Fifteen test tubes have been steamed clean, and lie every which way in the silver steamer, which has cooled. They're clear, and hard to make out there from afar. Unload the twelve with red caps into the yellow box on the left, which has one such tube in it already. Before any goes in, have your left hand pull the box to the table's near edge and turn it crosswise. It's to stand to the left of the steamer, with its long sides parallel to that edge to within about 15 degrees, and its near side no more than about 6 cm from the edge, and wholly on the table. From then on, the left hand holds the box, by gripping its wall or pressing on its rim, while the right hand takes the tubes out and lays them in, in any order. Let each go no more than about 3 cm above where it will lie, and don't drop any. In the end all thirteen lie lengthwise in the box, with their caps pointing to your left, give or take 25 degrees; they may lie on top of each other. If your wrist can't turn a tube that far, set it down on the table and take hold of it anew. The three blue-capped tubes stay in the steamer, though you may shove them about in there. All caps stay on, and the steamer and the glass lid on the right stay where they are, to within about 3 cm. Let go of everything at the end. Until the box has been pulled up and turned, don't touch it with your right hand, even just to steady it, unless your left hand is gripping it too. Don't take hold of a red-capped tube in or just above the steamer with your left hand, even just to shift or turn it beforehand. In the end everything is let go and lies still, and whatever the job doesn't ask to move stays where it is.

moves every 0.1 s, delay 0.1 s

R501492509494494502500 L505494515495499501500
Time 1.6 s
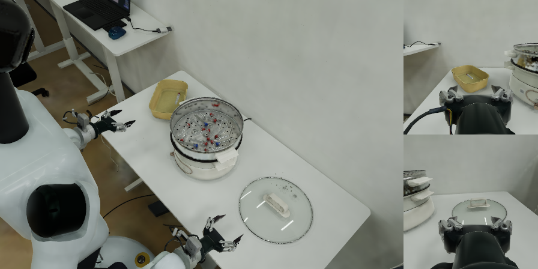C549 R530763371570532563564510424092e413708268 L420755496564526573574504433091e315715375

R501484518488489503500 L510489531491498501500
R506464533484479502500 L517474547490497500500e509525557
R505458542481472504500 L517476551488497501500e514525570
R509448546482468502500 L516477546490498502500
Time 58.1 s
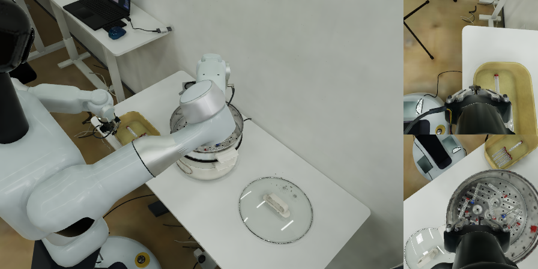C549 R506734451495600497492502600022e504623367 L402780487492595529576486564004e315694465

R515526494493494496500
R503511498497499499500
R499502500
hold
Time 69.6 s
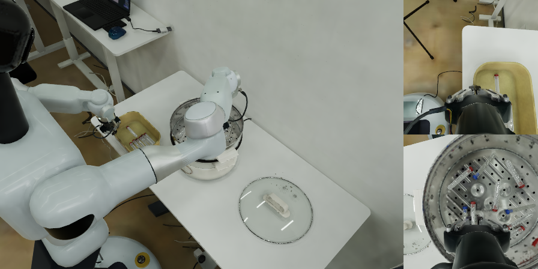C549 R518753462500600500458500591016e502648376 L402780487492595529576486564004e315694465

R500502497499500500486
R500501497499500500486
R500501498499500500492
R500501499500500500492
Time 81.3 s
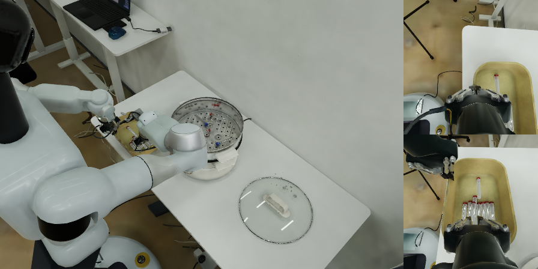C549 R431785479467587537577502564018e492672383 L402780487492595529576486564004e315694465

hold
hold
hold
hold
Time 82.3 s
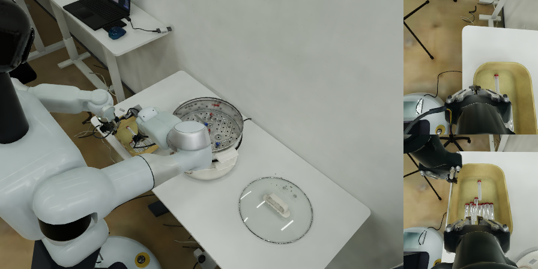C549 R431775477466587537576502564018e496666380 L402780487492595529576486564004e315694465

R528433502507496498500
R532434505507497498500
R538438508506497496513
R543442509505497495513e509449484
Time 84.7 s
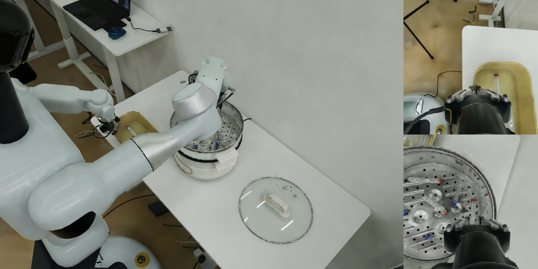C549 R519741487509595529550470581023e498636381 L402780487492595529576486564004e315694465

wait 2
R502512503
R504523507500499501500
R502526506
R501522504
R500515504e499521503
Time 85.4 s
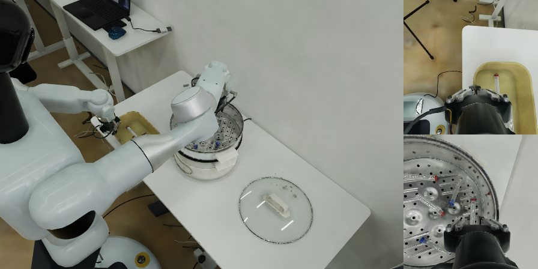C549 R521748489508595530550470581023e496642383 L402780487492595529576486564004e315694465

R499512503e500519501
R496509503500500501491
R499507501500500500491
R498504502500500500493
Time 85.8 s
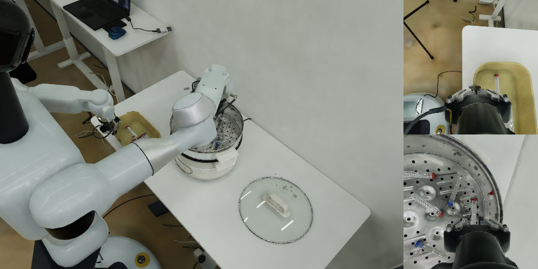C549 R522752490509595529550470581019e496647384 L402780487492595529576486564004e315694465

R498503501
R498501501500499500486
R498500500500499500486
R498500500500500500492e502506497
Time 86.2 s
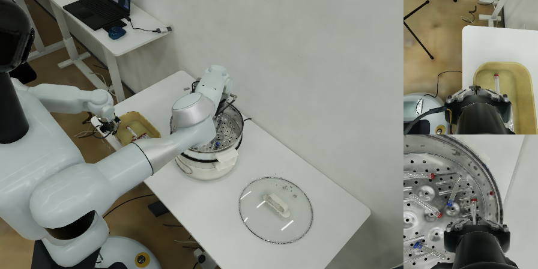C549 R522752491509595529550470581010e496648385 L402780487492595529576486564004e315694465

R499500500500500500492e502506497
R497501500500500502492
hold
hold
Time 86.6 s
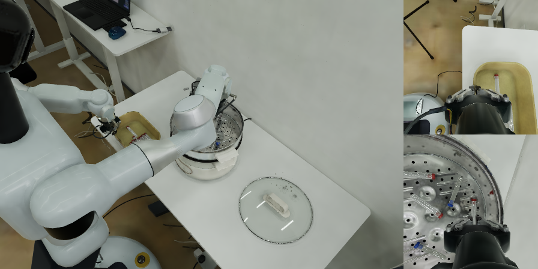C549 R521752490508595529550471582010e496649384 L402780487492595529576486564004e315694465

hold
hold
R492485497501500501492
R483471493502500502492
R469457492505501506492
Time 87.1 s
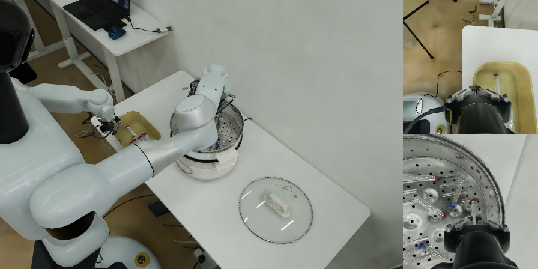C549 R518750489507595529550471582010e498647382 L402780487492595529576486564004e315694465

R458452491508503511492
R450454491509503513492e524491461
R448458492508502512492e520498464
R442463493507502513492
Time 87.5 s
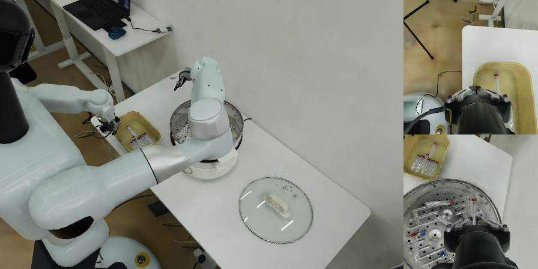C549 R501733486496592538557471576010e506640369 L402780487492595529576486564004e315694465

R439468493506502512492
R438476493505502511492
R434483492504502511492
R435503490503502510492e501508498
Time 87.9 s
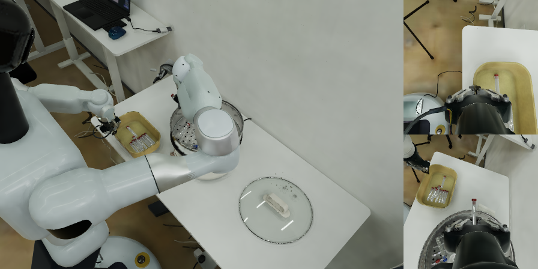C549 R477722484483587546565475572010e510642362 L402780487492595529576486564004e315694465

R437520490502502509492e498503505
R446540485499502507492
R450547485498502506492
R456557487496503506492e492531515
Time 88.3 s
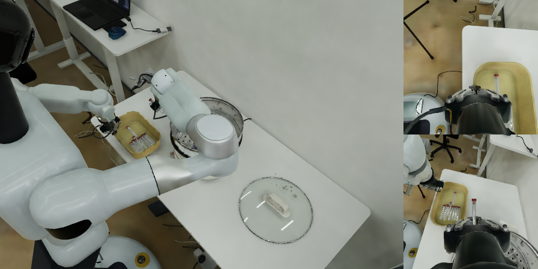C549 R455730481476583550571480568010e509647363 L402780487492595529576486564004e315694465

R460560490495502506492e488529519
R469564495494502504492
R476567499494503503492
R480568504494504503492
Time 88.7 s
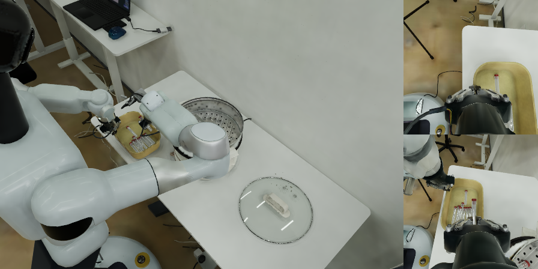C549 R442754478472584546575489565010e505659370 L402780487492595529576486564004e315694465

R483568505493504503492e474530527
R488556506495503502492e476521524
R492545506497501500492
R495530504
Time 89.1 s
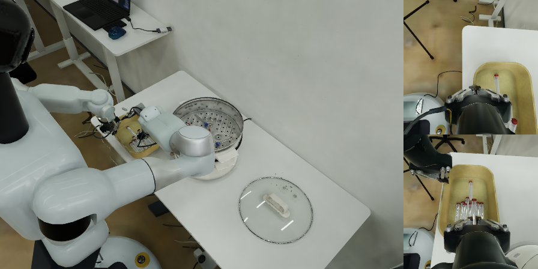C549 R437777481472586542578496562010e496671378 L402780487492595529576486564004e315694465

R496521502
R498510501500500501514
R499505500500500500508
R500502500500500500506
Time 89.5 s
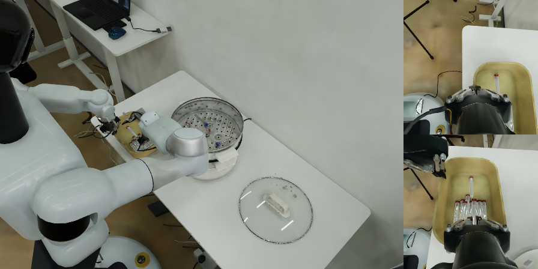C549 R436784482471587541578496562014e493675381 L402780487492595529576486564004e315694465

hold
hold
hold
hold
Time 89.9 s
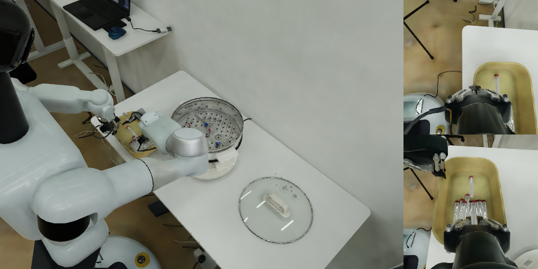C549 R436785482472587541578496562018e493674380 L402780487492595529576486564004e315694465

R502479496
R505458492
R513438493503497498500
R518432492505494497500
R523430490505493496500
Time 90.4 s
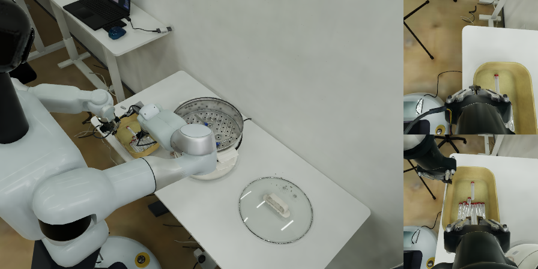C549 R437769478471587541576495565018e499665376 L402780487492595529576486564004e315694465

R528432489504493495500e519435481
R533434488502493495513e514429481
R539438485500493493513
R547444483498493493509
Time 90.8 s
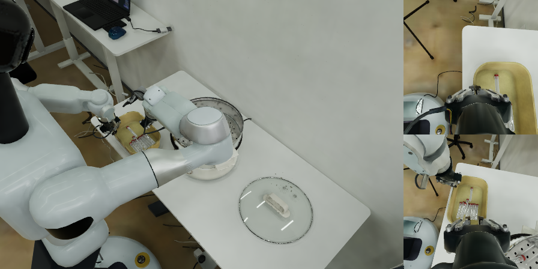C549 R446744472470587540568490573024e506642369 L402780487492595529576486564004e315694465

R550449480496493493500
R558460477493493493500e493442481
R562469475491492493500e489449487
R569488474487492491493
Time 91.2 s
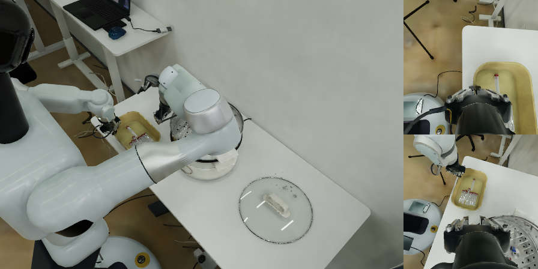C549 R464727461472592527557493582029e506622361 L402780487492595529576486564004e315694465

R567502474485492492493
R562519475483492493495
R558529477482492494500e493521529
R545537481482492495500e493534535
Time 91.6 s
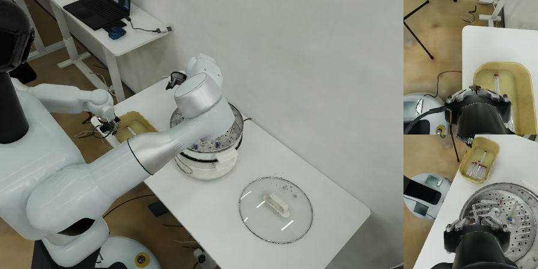C549 R489730450480598502545507589024e502616365 L402780487492595529576486564004e315694465

R534541484483493497500
R516526492490496498500
R504511500497499499500
R500500502
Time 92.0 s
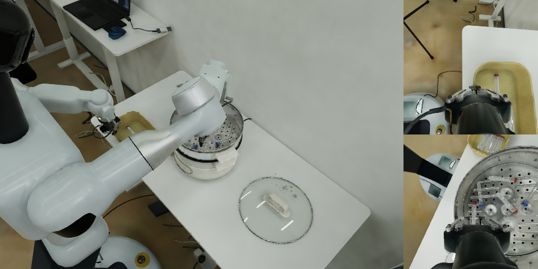C549 R500742444484597483539522589024e499626376 L402780487492595529576486564004e315694465

hold
hold
hold
R498512498
R497524496
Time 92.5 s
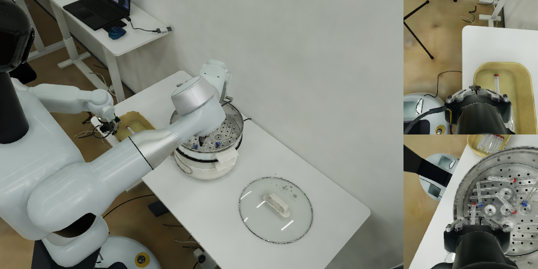C549 R501742445484597483539522590024e499627377 L402780487492595529576486564004e315694465

R496527493
R497522493
R499514496e506514495
R499510497e507513494
